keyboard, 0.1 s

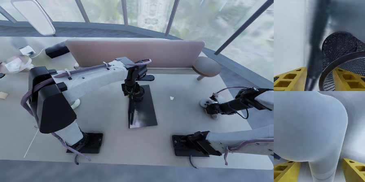R 527 545 116, -1 100 -1, 100 1 0, 59. L -39 471 223, -2 100 0, 97 2 22, 36. Camera 560, 0 89 45, 100 0 0

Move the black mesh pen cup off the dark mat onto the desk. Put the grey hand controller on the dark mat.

R> x1
